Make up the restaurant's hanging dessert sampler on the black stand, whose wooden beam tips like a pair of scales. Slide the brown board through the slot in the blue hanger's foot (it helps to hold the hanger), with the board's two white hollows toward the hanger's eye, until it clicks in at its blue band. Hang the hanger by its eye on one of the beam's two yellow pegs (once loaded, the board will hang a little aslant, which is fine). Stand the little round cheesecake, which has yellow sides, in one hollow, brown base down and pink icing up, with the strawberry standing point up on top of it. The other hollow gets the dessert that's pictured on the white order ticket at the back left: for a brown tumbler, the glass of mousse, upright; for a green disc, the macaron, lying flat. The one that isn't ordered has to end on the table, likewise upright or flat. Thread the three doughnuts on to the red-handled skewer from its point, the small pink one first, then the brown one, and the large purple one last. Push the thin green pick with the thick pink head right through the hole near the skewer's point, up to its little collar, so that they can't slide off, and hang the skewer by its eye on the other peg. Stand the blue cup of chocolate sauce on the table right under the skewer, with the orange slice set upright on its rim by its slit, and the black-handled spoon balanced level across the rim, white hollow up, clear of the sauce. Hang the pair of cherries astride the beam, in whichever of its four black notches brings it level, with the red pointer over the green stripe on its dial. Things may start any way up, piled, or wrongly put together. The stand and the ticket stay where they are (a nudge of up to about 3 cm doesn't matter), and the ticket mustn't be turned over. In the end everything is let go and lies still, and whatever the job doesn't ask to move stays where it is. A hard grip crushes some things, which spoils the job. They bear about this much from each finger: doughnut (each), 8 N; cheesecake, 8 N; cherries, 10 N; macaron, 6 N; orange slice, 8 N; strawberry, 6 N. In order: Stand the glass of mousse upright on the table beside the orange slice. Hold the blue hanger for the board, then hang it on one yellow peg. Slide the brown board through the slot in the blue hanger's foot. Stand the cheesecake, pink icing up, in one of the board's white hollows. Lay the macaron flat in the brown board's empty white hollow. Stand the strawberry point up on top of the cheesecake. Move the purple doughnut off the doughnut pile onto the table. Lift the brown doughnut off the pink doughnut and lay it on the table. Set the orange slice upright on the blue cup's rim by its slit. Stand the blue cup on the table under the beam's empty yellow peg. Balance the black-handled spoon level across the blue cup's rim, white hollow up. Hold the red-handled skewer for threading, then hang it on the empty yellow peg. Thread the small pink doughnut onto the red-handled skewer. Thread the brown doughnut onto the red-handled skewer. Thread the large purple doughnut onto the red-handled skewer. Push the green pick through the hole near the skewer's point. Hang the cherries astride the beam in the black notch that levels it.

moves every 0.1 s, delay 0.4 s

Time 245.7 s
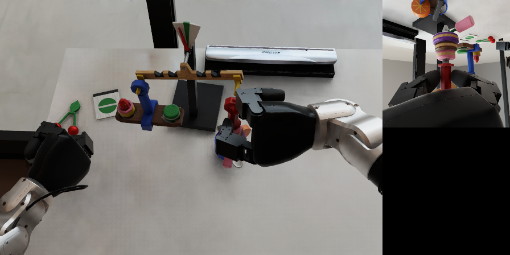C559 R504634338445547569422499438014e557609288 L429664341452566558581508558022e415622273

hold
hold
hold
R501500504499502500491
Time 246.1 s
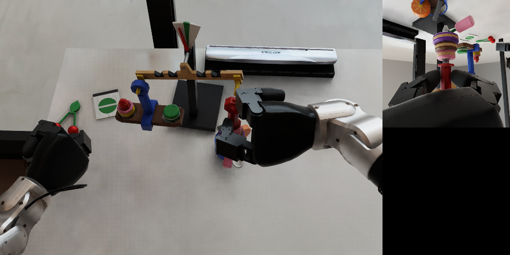C559 R504634338445547569422499438014e557609288 L428663341451564558581508559022e415622272

R501501508498504500491
R502501511498504500491
R502501510
R502501510
R502502510
R501502511
R502502511
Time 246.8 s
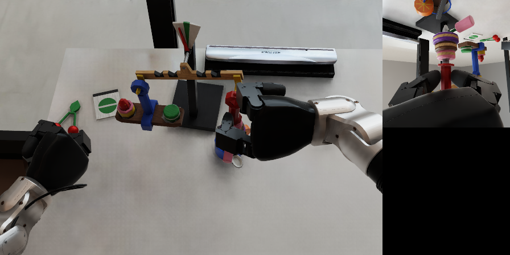C559 R504633341448548570419499441014e556609289 L428663341451564558580508559022e415622272

R502502508
R502502505
R499507502
R496513500
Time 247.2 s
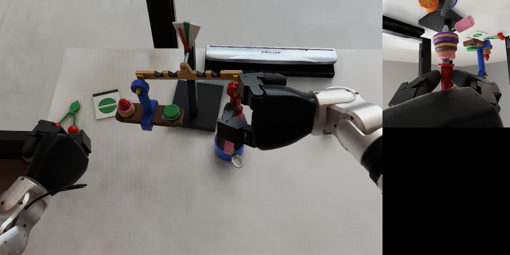C559 R505633344447548570419498441014e554609291 L428663341451564558580508559022e415622272

R496515500
R497514500
R497513500
R498510499
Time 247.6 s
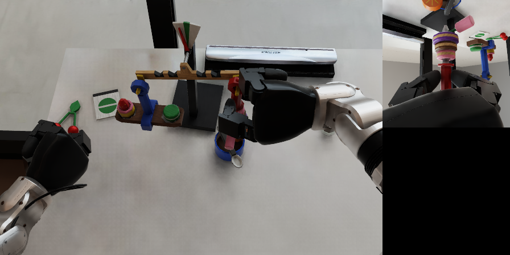C559 R505635346448548570419498441014e552610292 L428663341451564558580508559022e415622272

R499509499
R498510499
R498512499
R498512499
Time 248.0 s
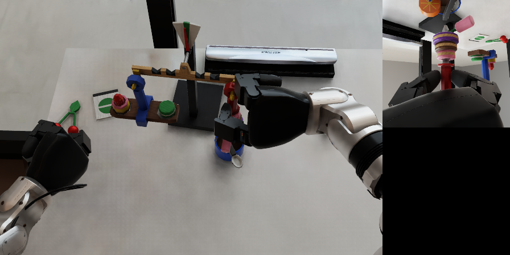C559 R504638346447548570419498441014e550612293 L428663341451564558580508559022e415622272

R499509499
R499506499
R500504499
R500504499
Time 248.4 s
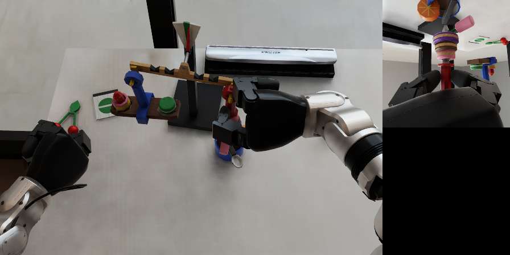C559 R503640346447547571419498441014e549613293 L428663341451564558580508559022e415622272

R500504499
R500504498
R499504499
R499503499
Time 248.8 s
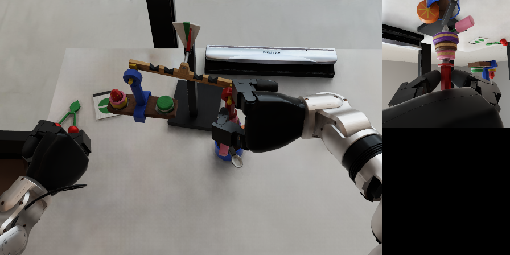C559 R503641346447547570419498441014e549614293 L428663341451564558580508559022e415622272

hold
hold
hold
hold
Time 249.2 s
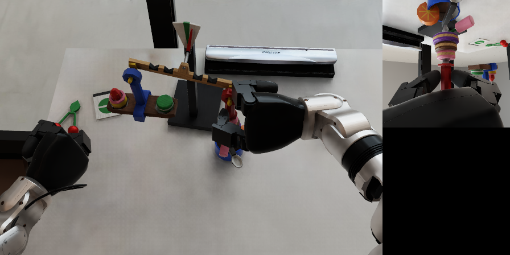C559 R503642346448548570419498441014e549614293 L428663341451564558580508559022e415622272

hold
hold
hold
L509500512500500500511
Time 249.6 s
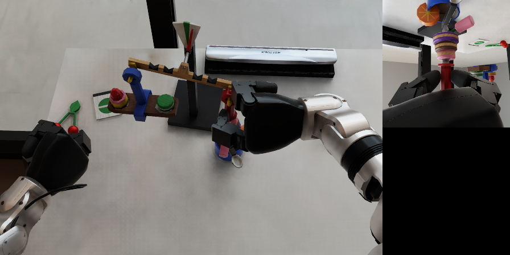C559 R503642346448548570419498441014e549614293 L428663341451564558580508559022e415622273

L517500522500500500511
L519502526500500500509
L510504514499500501507
L505510510498500501506
L504512510499500501505
L504510509499500500505
L500510505499500500505
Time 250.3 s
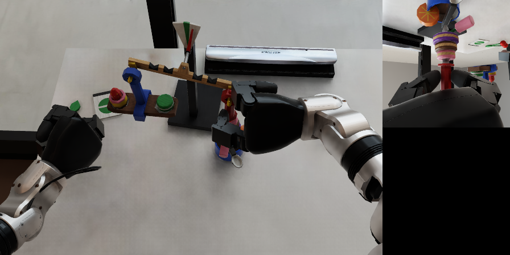C559 R503642346448548570419498441014e549614293 L433662349451564559581506559027e419624278

L499511503500500500505
L500511503500501500505
L499509503
L499507503
